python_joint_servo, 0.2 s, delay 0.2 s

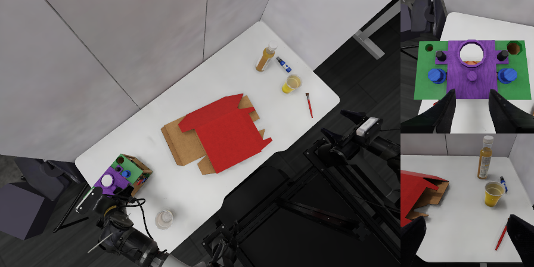R joints 2 -2 -23 0 59 -2, 117 -310 237, 88 3 -48, 4 -100 1, 100. L joints 22 94 -86 -5 56 11, 396 462 252, 47 12 -88, 25 -97 -1, 39. Camera 280 197 948, 15 -13 -98, -62 -78 1
right.servo_j([0.037, -0.038, -0.408, -0.007, 1.027, -0.037])
right.gripper.move(0.100)
left.servo_j([0.378, 1.637, -1.495, -0.090, 0.985, 0.185])
left.gripper.move(0.039)

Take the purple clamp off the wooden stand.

left.servo_j([0.382, 1.643, -1.505, -0.103, 0.969, 0.192])
left.gripper.move(0.038)
